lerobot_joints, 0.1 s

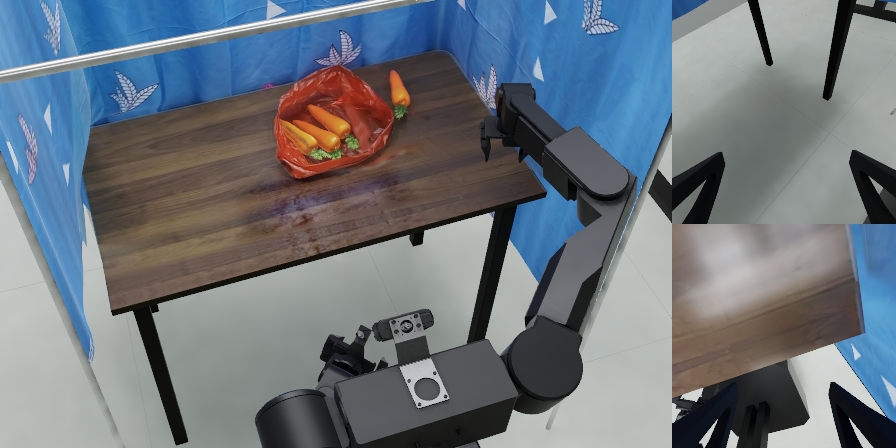R joints -107 44 110 -57 -104 -31 89, 670 -428 110, 0 -1 -100, -35 -94 1, 69. L joints 1 -2 -28 94 -4 -18 -34, 494 -43 -226, 64 -55 -53, -71 -69 -13, 99. Torso joints 200. Base. Camera -464 334 1400, 62 -21 -76, -31 -95 0
{"right_j1.pos": -106.6, "right_j2.pos": 44.3, "right_j3.pos": 110.4, "right_j4.pos": -56.9, "right_j5.pos": -104.4, "right_j6.pos": -30.9, "right_j7.pos": 89.5, "right_grip.pos": 69, "left_j1.pos": 0.7, "left_j2.pos": -2.4, "left_j3.pos": -28.1, "left_j4.pos": 94.1, "left_j5.pos": -4.2, "left_j6.pos": -17.6, "left_j7.pos": -33.7, "left_grip.pos": 99, "t1.pos": 200.0, "forward.pos": 0.0, "left.pos": 0.0, "turn_left.pos": 0.0}

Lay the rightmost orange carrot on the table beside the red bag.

{"right_j1.pos": -106.6, "right_j2.pos": 44.3, "right_j3.pos": 110.4, "right_j4.pos": -56.9, "right_j5.pos": -104.4, "right_j6.pos": -30.9, "right_j7.pos": 89.5, "right_grip.pos": 70, "left_j1.pos": 0.7, "left_j2.pos": -2.4, "left_j3.pos": -28.1, "left_j4.pos": 94.1, "left_j5.pos": -4.2, "left_j6.pos": -17.6, "left_j7.pos": -33.7, "left_grip.pos": 99, "t1.pos": 200.0, "forward.pos": 10.0, "left.pos": -1.3, "turn_left.pos": 0.2}
